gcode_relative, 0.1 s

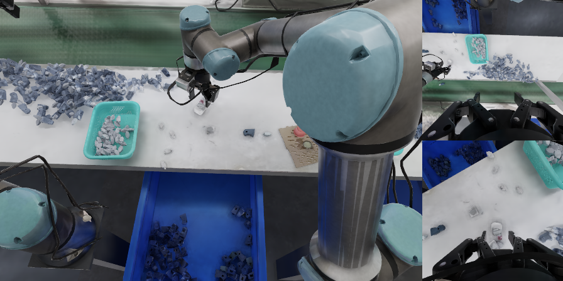R 452 50 59, 0 0 -100, 49 87 0, 61. L 368 455 425, 47 2 -88, -2 100 1, 88. Camera -118 -16 750, 51 3 -86, 4 -100 -1

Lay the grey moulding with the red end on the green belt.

T1 G91 G1 X-0.2 Y1.2 Z-3.4 A0.0 B0.0 C-0.3 S60.1
